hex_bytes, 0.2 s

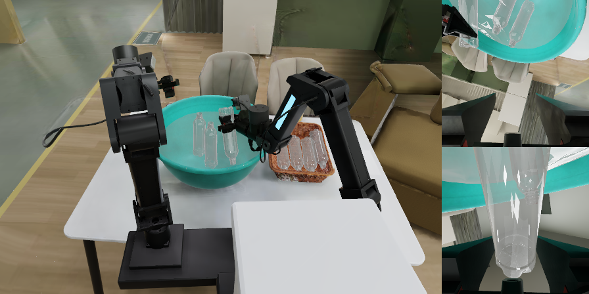R 28 598 928, -56 17 81, -83 -17 -54, 49. L -171 453 835, 29 55 78, -95 29 14, 55. Camera 847, 1 62 79, 100 -1 0

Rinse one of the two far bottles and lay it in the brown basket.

8197FD8057FD7FF7FFE777F583082F7BB90F94659A
